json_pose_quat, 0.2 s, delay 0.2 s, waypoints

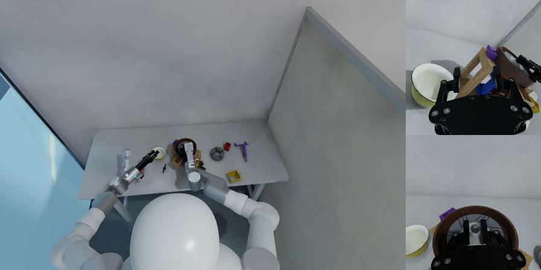R 646 16 168, 96 20 -18, 21 -98 0, 17. L 630 195 132, 79 -61 2, -49 -61 63, 45. Camera -57 -51 1142, 63 -3 -78, -3 -100 1
{"right": {"position": [0.646, 0.016, 0.168], "rotation": [0.067, -0.764, -0.079, -0.637], "gripper": 0.017}, "left": {"position": [0.630, 0.195, 0.132], "rotation": [0.442, 0.700, 0.006, 0.561], "gripper": 0.045}}

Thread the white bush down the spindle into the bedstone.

{"right": {"position": [0.646, 0.016, 0.167], "rotation": [0.067, -0.764, -0.081, -0.636], "gripper": 0.022}, "left": {"position": [0.629, 0.195, 0.132], "gripper": 0.044}}
